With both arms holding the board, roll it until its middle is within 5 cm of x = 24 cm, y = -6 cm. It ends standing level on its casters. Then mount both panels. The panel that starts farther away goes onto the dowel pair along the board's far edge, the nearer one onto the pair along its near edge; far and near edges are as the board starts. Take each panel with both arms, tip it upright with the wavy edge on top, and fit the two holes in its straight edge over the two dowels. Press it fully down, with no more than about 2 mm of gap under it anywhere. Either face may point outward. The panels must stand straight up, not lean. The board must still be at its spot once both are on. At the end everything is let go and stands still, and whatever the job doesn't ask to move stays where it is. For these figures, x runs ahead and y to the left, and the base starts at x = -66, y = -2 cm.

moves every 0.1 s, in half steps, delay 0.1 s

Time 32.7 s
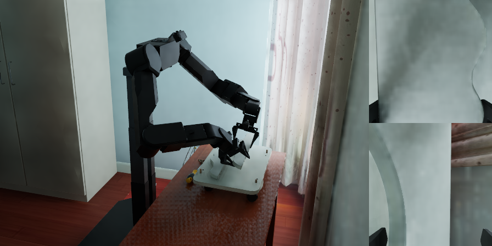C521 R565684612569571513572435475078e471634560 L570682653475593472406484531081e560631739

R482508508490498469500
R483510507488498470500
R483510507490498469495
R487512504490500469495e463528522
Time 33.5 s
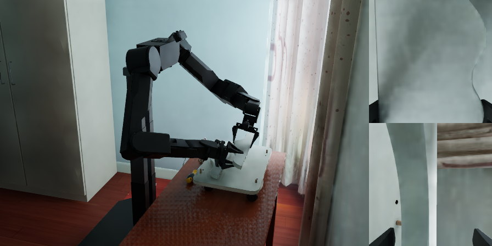C521 R563681613596526506526404491062e459642566 L570682653475593472406484531081e560631739

R493526498496502487460
R493530498501502504460
R497508499501500502460
R497506499501500502480
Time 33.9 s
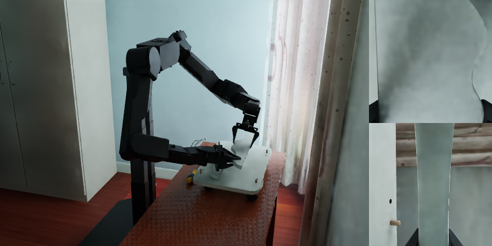C521 R563683613599516504516402494019e458645569 L570682653475593472406484531081e560631739

R497502499500500500483
R498502501500500500483
R498502501500500500483
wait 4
L500500500500500500520
L500500500500500500520
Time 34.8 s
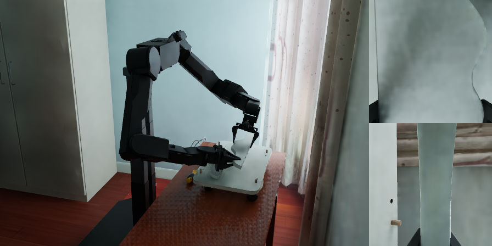C521 R563683613599516504516402494018e457645569 L569682653474593472406484531081e560631739

L500500500500500500518
R504494501
R506488505
R506488505
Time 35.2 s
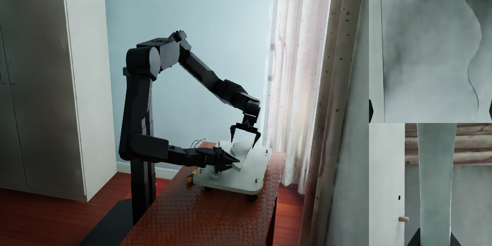C521 R562686612598518504518402495018e457646569 L569682653474593472406484531099e560631740

R505490503
R503490503 L507502517495500483500
R503492503 L517502534490500468500
R504494501 L511496549485500467500
R504496501 L515498548487500464500
R504496501 L508492537485502467495e471504568
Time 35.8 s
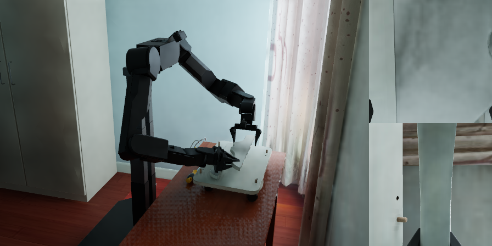C521 R562685612598518504518402494018e457646569 L574684659496594467405507532099e557633749

R504496499 L507490534485502465495e470502564
R504496499 L510492537487502464494
R504496501 L505496534485502467500
L505494530487500464495
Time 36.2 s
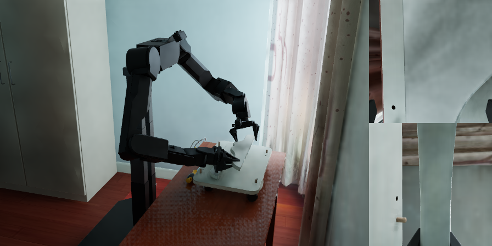C521 R562685612598517504517402495018e457645569 L578684666520588457411535530092e551634760

L502494531487500466500
L500494527485502467494
L503498528487502466500
L502500525490500468495
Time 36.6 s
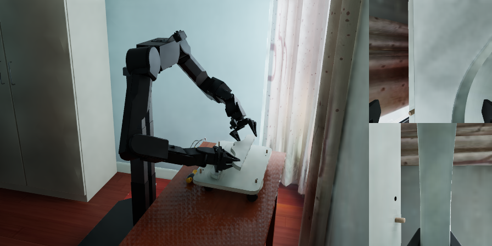C521 R562685612598517504517402495018e457645569 L581683671543574449425561525085e544635770

L497502522490500468500
L493504519488502468495
L490512520490502470500
L493514519492502469491
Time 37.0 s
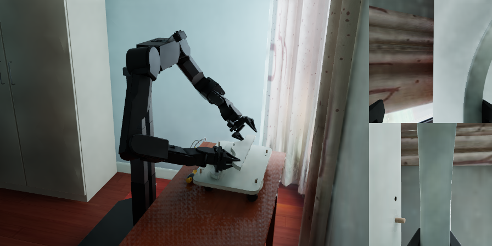C521 R562685612598517504517402495018e457645569 L584680674562554443445582517078e537637775

L495516516492502469493
L500522521492498469489
R497504499 L502524520493498471493
R497504497 L502524512493498471489
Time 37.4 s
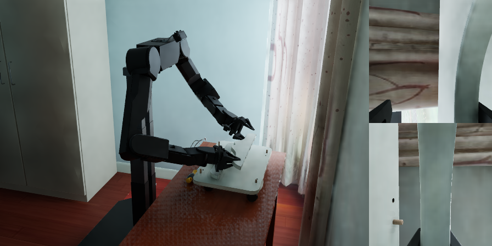C521 R562684613599516504517402494018e457646570 L584679676573530438469595509065e531640777

R497504497 L499522503490498470493
R497504497 L495524497495500485460
R497504497 L497524499502500499460
R497504497 L498508501501498502460e491508497
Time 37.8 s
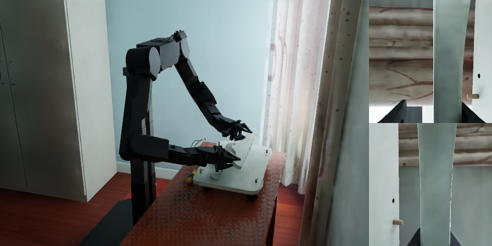C521 R562684613599516504516402494018e457646570 L585682678577514437486599505031e527644775

R497508497 L499500498498500501480e491508499
R497508497 L501496496498500501483
R497506497 L501496496498500501483
R497506497 L501496496497500499483
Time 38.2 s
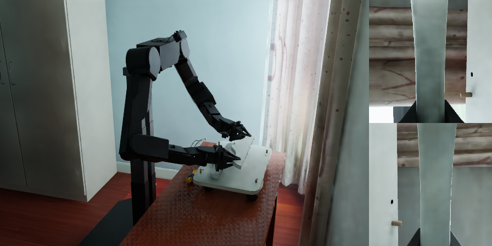C521 R562683613599516505516402494018e457646570 L584683678576515437485599506018e526644775

R497504499 L503498501
L504496507
L507496515
L508496518
L507494515
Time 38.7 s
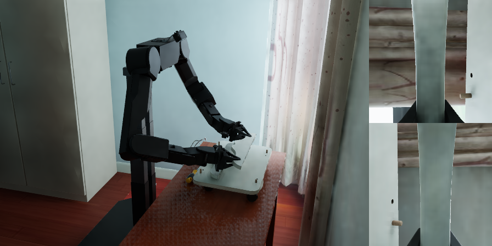C521 R562684613599516504517402494018e457646570 L584683678576515437485599505018e526644775

L506494513
L506494513
L508494512
L508494512
L508494512
L507494510
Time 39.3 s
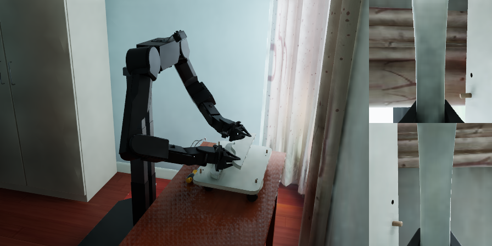C521 R562684614599516505517402494018e457646570 L584683678576515436485599505018e526644776

L507494508
L504496505
L504498505
R499502496 L503498503
R499502496 L503498503
R499502496 L505498503
R499502496 L505498503
R499502496 L503500503
R499502496 L505498503
R499502496 L505498503
R499502496 L503498503
R499502496 L503500503
R492512496505502517490 L499508504505498515490
R487522498510502532490 L495518504510500532490
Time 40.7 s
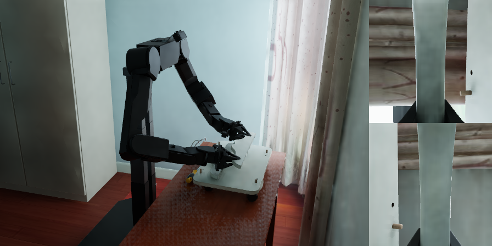C521 R562685615598519506520402493018e457646570 L584684679575518437481598506018e526643777

R487510494508502533490 L494506500510502530490
R493502490508502531490 L499500498509502529490
R496502489508500531490 L501500497509502529490
R496502487508500531490 L503498497509502529490
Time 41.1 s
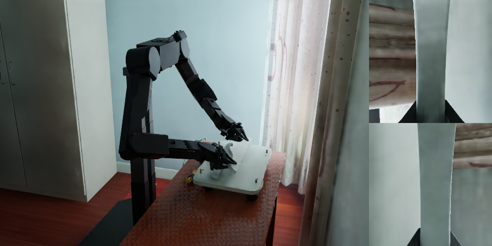C521 R558691616589545508545412484018e458643567 L580691681566544439455588514018e528640779

R498504486505502530490 L505500496509502527490
R501504483504502526490 L509498495507502523490
R513506481500500515490 L518498492504502513490
R522504476497500505490 L526498490
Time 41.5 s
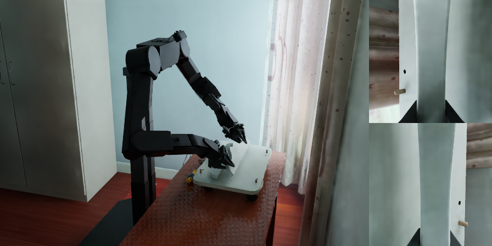C521 R556693617578562511563425478018e461641565 L579693681555561443437575521018e532637779

R520512477 L524504488
R515520481497502503490 L522512491
R515520481495502504490 L522512489
R517518480495502504490 L524510488
